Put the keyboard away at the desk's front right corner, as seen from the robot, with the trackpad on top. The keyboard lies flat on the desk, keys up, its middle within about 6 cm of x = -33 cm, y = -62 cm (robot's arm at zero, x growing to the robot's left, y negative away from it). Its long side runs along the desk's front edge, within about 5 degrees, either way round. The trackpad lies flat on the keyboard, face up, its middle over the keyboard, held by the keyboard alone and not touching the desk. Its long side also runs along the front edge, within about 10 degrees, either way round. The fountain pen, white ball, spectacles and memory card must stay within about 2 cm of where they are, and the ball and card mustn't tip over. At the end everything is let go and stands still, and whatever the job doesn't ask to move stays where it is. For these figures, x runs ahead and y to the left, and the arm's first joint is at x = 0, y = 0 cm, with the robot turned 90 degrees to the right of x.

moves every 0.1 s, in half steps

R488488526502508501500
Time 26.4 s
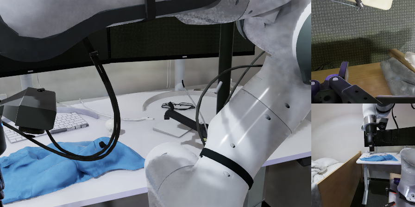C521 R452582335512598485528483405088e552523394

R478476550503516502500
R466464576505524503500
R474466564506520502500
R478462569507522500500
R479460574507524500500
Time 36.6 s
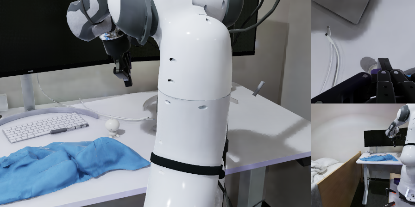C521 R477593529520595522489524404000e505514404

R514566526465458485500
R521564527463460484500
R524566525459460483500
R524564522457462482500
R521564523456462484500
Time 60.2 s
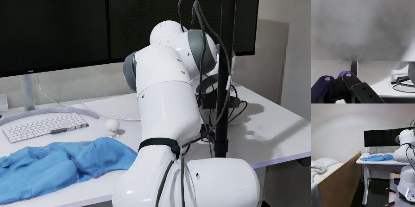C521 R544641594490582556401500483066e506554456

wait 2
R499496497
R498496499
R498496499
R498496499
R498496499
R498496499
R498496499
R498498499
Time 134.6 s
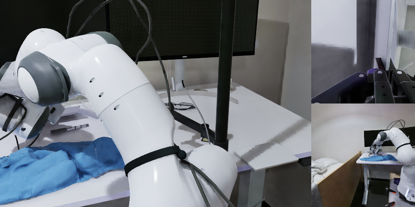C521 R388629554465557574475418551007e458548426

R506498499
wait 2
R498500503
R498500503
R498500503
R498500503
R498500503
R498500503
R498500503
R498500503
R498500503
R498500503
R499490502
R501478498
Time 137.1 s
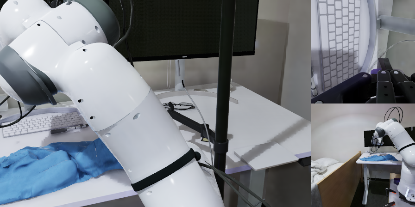C521 R398598545471569566470428562000e459533401

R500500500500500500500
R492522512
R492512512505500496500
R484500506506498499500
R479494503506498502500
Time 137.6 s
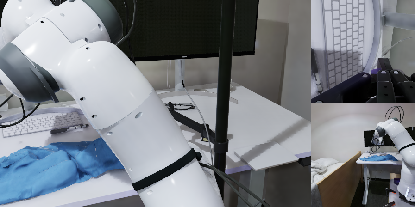C521 R400600545473571565470429564000e460532401

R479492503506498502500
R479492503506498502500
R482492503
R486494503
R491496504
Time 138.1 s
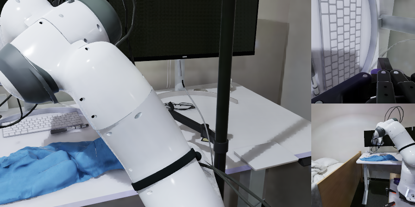C521 R397599545472569566470428562000e460533401

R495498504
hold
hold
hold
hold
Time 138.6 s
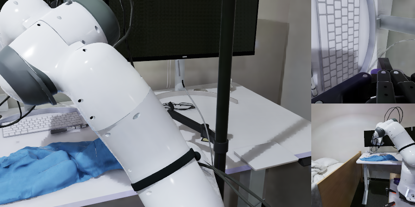C521 R397599546472569567470427562000e459533401

hold
hold
R495528504487498494540
R490556512474498488540
R487580520463498484540
R485590528459498479540
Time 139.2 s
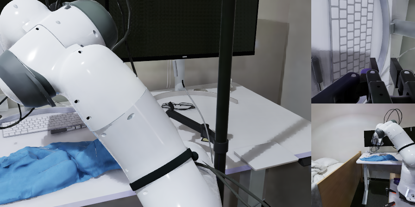C521 R395607546473578557466437570026e457536405

R485594531457500478540
R484598533458502476535
R487572527470504481526
R488566526474504481517
R490562520476504482508
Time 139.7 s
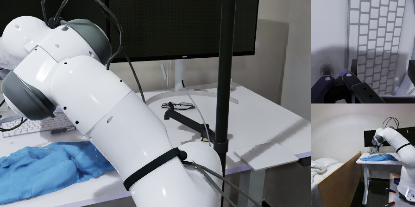C521 R393622550480590538459457580066e453547418

R493550515479504484500
R499546513481504485500
R501542510484506488500
R502540508487506487500
R504528505490506489500
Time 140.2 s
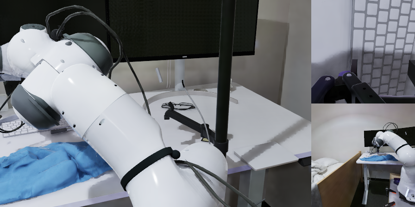C521 R391629553483594529457467584066e453555426

R503526502490506489500
R506522499490506489500
R506524499490506489500
R507524500492506490500
R509526501492506490500
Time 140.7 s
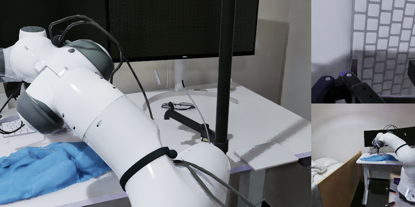C521 R391633554485596525456471585066e453560430

R510526499493506489500
R509520496493506489500
R508514495495506490500
R509510494496506491500
R510508492496506491500
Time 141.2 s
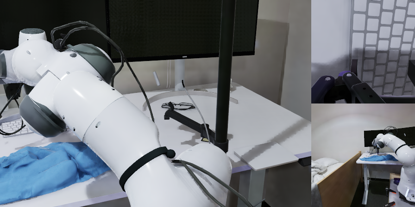C521 R390635554486596524456472585066e453562432

R511506490495506492500
R513506491495506492500
R509506494497504493500
R507504497
R503504499
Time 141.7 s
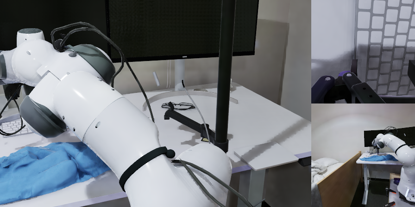C521 R392635553490597522457475587066e453563432

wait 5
R502502494
R504506490
R504510490
R504512490
R505516492
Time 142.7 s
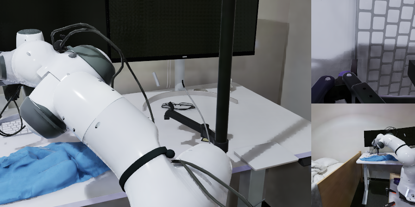C521 R392636553490597522457476587066e453563432

R507518493
R506514494
R506510494
R505506496
R505504496
